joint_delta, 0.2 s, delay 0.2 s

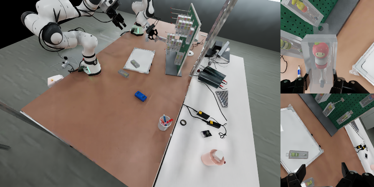R joints 93 -69 -16 -161 -58 104 22, 246 -274 430, 67 19 -72, 73 -37 58, 76. L joints -57 2 4 -145 82 137 -81, 399 212 168, 72 15 -68, -41 -70 -59, 46. Camera 851 -1152 876, -24 55 -80, 88 47 6

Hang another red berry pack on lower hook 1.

R500500500500500500500499 L485487487501490420286460
